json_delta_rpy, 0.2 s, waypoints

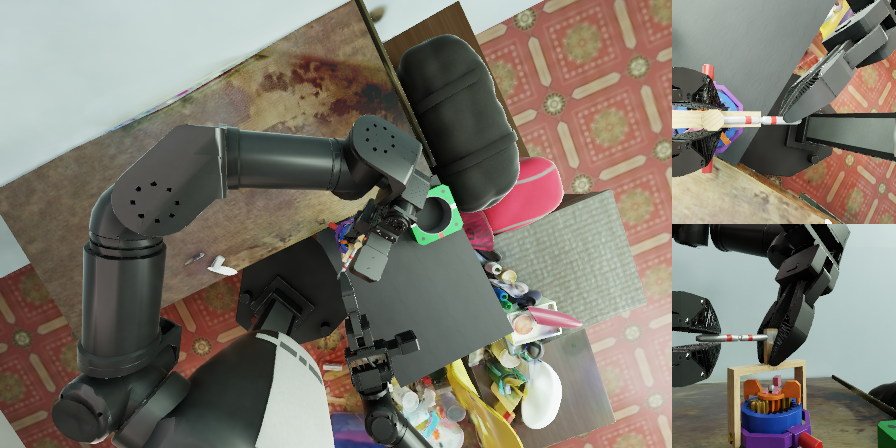R 287 35 193, 55 83 -1, -1 0 -100, 7. L 362 58 168, -50 -11 -86, -21 98 0, 18. Camera 416 173 819, -8 -7 -99, 66 -75 0

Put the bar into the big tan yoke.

{"right": {"position": {"x": 8.8, "y": 1.0, "z": -1.0}, "rotation": {"roll": -0.1, "pitch": 0.0, "yaw": 0.0}, "grip": 0.00}, "left": {"position": {"x": 0.1, "y": 0.1, "z": 0.0}, "grip": 0.00}}
